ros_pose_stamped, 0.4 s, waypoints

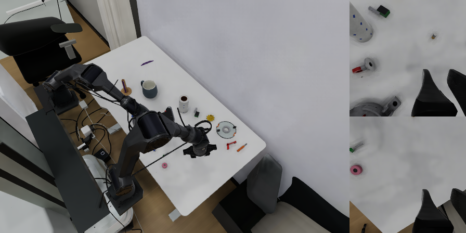R 348 -363 146, 16 3 -99, 85 -52 12, 35. L 335 -155 111, 51 -23 -83, -42 -91 -1, 29. Camera -2 -611 1095, 34 43 -84, 78 -62 0
right_pose: {position: {x: 0.3480, y: -0.3631, z: 0.1463}, orientation: {x: 0.868, y: 0.489, z: 0.080, w: 0.026}}
right_gripper: {position: 0.0345}
left_pose: {position: {x: 0.3346, y: -0.1552, z: 0.1114}, orientation: {x: 0.934, y: -0.204, z: 0.287, w: 0.059}}
left_gripper: {position: 0.0288}

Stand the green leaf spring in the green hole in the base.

right_pose: {position: {x: 0.3466, y: -0.3639, z: 0.1463}, orientation: {x: 0.869, y: 0.488, z: 0.078, w: 0.026}}
right_gripper: {position: 0.0357}
left_pose: {position: {x: 0.2632, y: -0.2185, z: 0.0506}, orientation: {x: 0.950, y: -0.098, z: 0.290, w: 0.059}}
left_gripper: {position: 0.0296}
